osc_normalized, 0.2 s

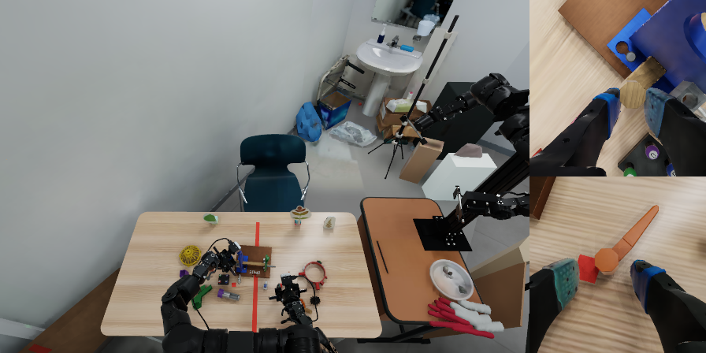R 288 -147 20, 69 14 -71, 20 -98 0, 36. L 386 90 61, 32 -36 -88, -76 -64 -2, 18. Camera -68 -62 1273, 62 0 -78, -1 -100 -1

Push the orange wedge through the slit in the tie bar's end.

[0.012, 0.002, -0.008, 0.002, 0.013, 0.005, 1.00, 0.000, 0.000, 0.000, 0.000, 0.000, 0.000, 1.00]
